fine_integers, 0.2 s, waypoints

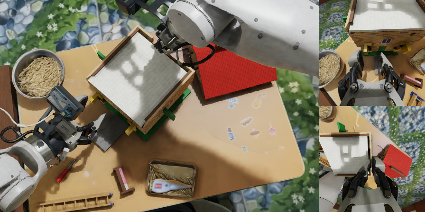R 495 -52 191, 26 22 -94, 64 -77 0, 0. L 395 119 93, 58 -69 -43, -77 -64 0, 47. Camera 164 8 949, 25 -4 -97, -14 -99 0
49545,-5233,19116,-28041,-10147,-4853,0,39532,11929,9340,21080,-9827,13350,4686

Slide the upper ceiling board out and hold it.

49652,-5386,19167,-28098,-10196,-4893,0,38125,12690,9743,21110,-9828,13340,4708
